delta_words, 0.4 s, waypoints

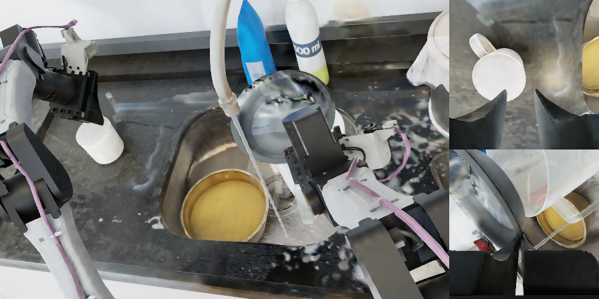R -95 731 533, -13 63 76, 12 78 -62, 2. L -505 714 708, 19 88 44, 92 -1 -39, 34. Camera 847, -23 77 60, 96 29 0

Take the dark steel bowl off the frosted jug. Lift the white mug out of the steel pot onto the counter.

R left 165 down 15 near 23 tipnear 3 ccw 20 tipright 3 close 2 L tipaway 0 close 1
